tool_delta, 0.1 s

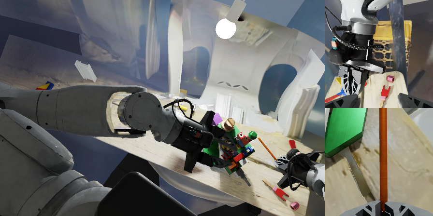R 368 877 127, -25 88 41, 78 -7 62, 5. L 163 667 113, 84 44 -30, -40 14 -91, 30. Camera 972, 0 94 33, 100 0 0

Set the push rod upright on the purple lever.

R483484449498519487495 L501503514500500499498
